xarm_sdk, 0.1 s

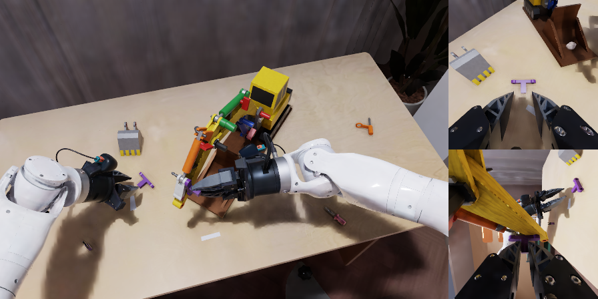R 389 41 188, 7 100 -2, -2 -2 -100, 12. L 516 202 41, 31 -54 -78, -87 -50 0, 32. Camera 84 62 819, 52 -12 -84, -23 -97 0
right.set_servo_cartesian([389.3, 41.1, 188.1, -91.1, 0.8, -4.2])
right.set_gripper_position(115)
left.set_servo_cartesian([516.1, 202.4, 41.4, 179.7, -38.5, -60.1])
left.set_gripper_position(318)

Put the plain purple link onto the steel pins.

right.set_servo_cartesian([389.1, 41.2, 188.2, -91.0, 0.9, -4.2])
right.set_gripper_position(0)
left.set_servo_cartesian([519.8, 198.6, 31.1, 178.8, -42.7, -59.1])
left.set_gripper_position(327)
